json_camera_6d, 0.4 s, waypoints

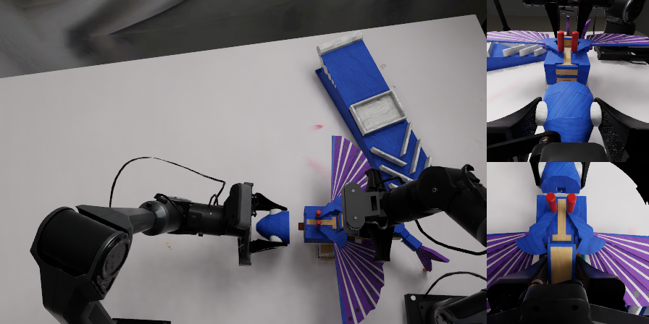R 208 116 731, -34 37 87, 5 -91 41, 31. L 73 130 771, 95 15 25, -4 91 -41, 66. Camera 843, -10 -41 -91
{"right": {"position": [0.208, 0.116, 0.731], "rotation": [-0.940, -0.179, -0.292, 0.047, -0.912, 0.407], "gripper": 0.031}, "left": {"position": [0.073, 0.130, 0.771], "rotation": [0.295, -0.384, -0.875, -0.037, 0.910, -0.412], "gripper": 0.066}}

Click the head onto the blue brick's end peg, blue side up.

{"right": {"position": [0.208, 0.116, 0.731], "rotation": [-0.939, -0.180, -0.293, 0.047, -0.912, 0.408], "gripper": 0.000}, "left": {"position": [0.086, 0.129, 0.771], "rotation": [0.271, -0.376, -0.886, -0.044, 0.915, -0.402], "gripper": 0.025}}
